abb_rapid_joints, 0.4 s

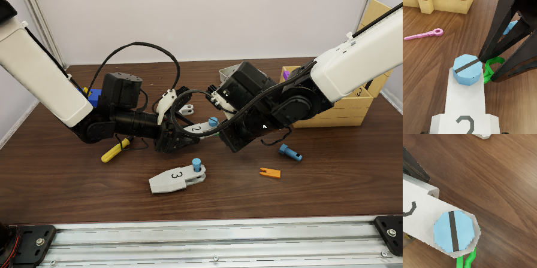R joints 65 102 54 -6 21 18, 235 -43 53, 57 34 -75, 61 -78 11, 21. L joints -44 108 35 45 30 15, 248 42 52, 20 -89 -41, -98 -22 0, 49. Camera -215 10 454, 75 1 -66, -1 -100 -3
T_ROB_R: MoveAbsJ [65.5,101.6,54.4,-6.0,21.4,17.7], vmax, fine, tool0;
T_ROB_R: g_MoveTo 21.3;
T_ROB_L: MoveAbsJ [-44.2,108.2,35.5,44.7,30.2,15.0], vmax, fine, tool0;
T_ROB_L: g_MoveTo 49.1;

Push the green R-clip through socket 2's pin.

T_ROB_R: MoveAbsJ [65.1,104.2,56.3,-4.8,22.5,16.9], vmax, fine, tool0;
T_ROB_R: g_MoveTo 0.0;
T_ROB_L: MoveAbsJ [-44.2,108.0,35.4,45.4,30.6,15.2], vmax, fine, tool0;
T_ROB_L: g_MoveTo 5.4;
